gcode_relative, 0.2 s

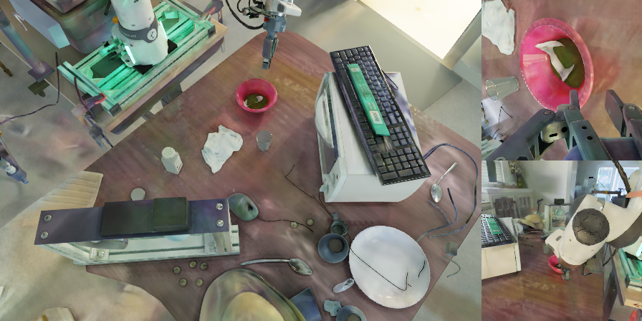R 342 233 90, 26 -59 -77, -27 72 -64, 33. Camera 812 -442 965, -30 34 -89, 76 65 -1

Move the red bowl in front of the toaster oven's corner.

G91 G1 X0.0 Y-0.9 Z-2.8 A-0.1 B0.3 C0.2 S33.7
